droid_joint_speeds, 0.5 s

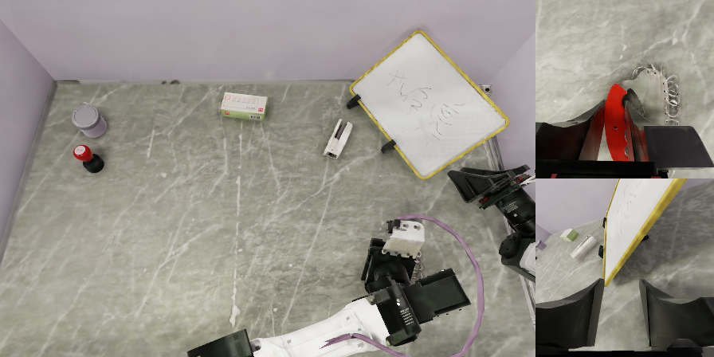R joints -34 132 57 69 -61 23, 467 -432 61, 89 45 -4, 38 -79 -48, 51. L joints -72 157 140 -44 -41 -52, 284 -236 19, 74 -14 -66, -15 -99 4, 27. Camera 147 -9 746, 40 1 -92, 1 -100 -1

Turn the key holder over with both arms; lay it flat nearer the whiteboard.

[0.00, 0.00, 0.00, 0.02, 0.00, -0.01, 0.43, 0.00, 0.01, 0.04, -0.03, 0.01, -0.01, 1.00]
